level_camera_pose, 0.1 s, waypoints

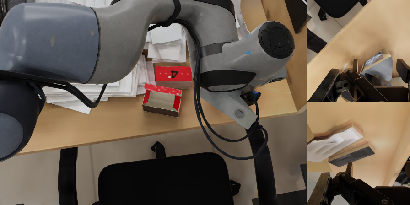R 445 458 410, -6 86 50, -99 2 -15, 87. L 147 846 302, -11 99 8, -82 -13 56, 66. Camera 861, -4 95 31, 100 5 0
R611614352494586550401502485087 L537711326489599508418487556066

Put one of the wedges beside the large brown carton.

L536711325489599509418486556066
